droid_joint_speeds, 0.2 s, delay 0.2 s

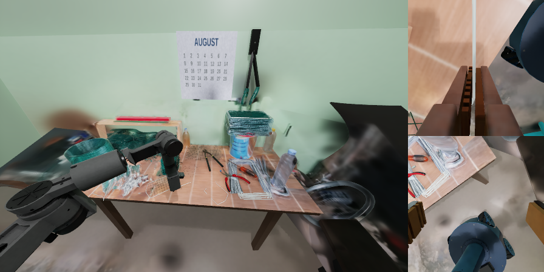R joints 83 16 -105 -61 -129 -100, 277 -493 423, 40 0 -92, -58 -78 -25, 68. L joints -15 96 -46 -93 92 13, 505 149 92, 0 0 -100, -90 -43 0, 2. Base. Camera 139 0 604, 86 0 -51, 0 -100 0

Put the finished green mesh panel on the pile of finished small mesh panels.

[0.00, 0.00, 0.00, 0.00, 0.00, 0.00, 0.00, -0.04, -0.31, -0.31, -0.02, 0.06, 0.27, 1.00, 0.000, 0.000, 0.00]
